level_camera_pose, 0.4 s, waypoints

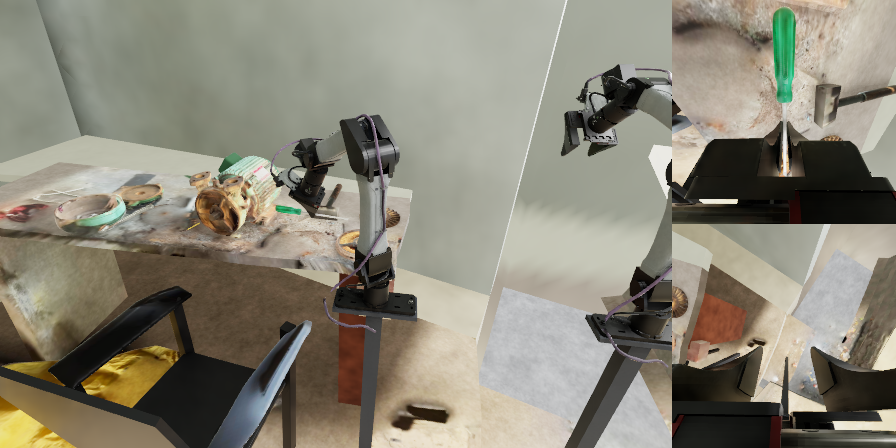R 703 363 1072, -7 70 71, 100 4 7, 77. L -78 575 1088, -32 87 38, 29 -29 91, 6. Camera 655, 0 49 87, 100 0 0
R676591518493570571600504507077 L480644522468587538529471591006

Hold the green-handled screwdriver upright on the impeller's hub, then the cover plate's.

R654591534480554582598510518076 L495634537486562577565447554000
